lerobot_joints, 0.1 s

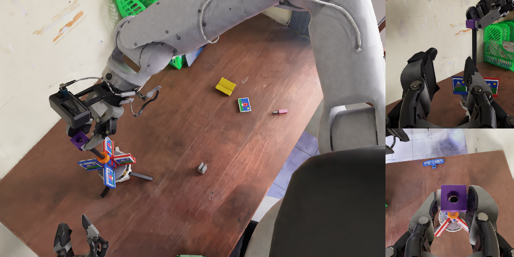R joints 51 -49 -58 -94 13 -33 0, 513 -99 378, 33 81 -48, 93 -38 0, 37. L joints 66 -46 -48 -108 53 -7 20, 458 59 350, 61 -74 28, -75 -65 -9, 31. Camera 229 -14 903, 12 -34 -93, -94 -34 0
{"right_j1.pos": 51.4, "right_j2.pos": -48.7, "right_j3.pos": -57.8, "right_j4.pos": -94.4, "right_j5.pos": 13.3, "right_j6.pos": -33.3, "right_j7.pos": -0.1, "right_grip.pos": 30, "left_j1.pos": 65.8, "left_j2.pos": -46.2, "left_j3.pos": -48.5, "left_j4.pos": -107.5, "left_j5.pos": 53.1, "left_j6.pos": -7.1, "left_j7.pos": 20.2, "left_grip.pos": 26}

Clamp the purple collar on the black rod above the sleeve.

{"right_j1.pos": 51.0, "right_j2.pos": -48.6, "right_j3.pos": -57.8, "right_j4.pos": -94.4, "right_j5.pos": 12.9, "right_j6.pos": -33.1, "right_j7.pos": -0.5, "right_grip.pos": 0, "left_j1.pos": 65.8, "left_j2.pos": -46.2, "left_j3.pos": -48.5, "left_j4.pos": -107.5, "left_j5.pos": 53.1, "left_j6.pos": -7.1, "left_j7.pos": 20.2, "left_grip.pos": 26}
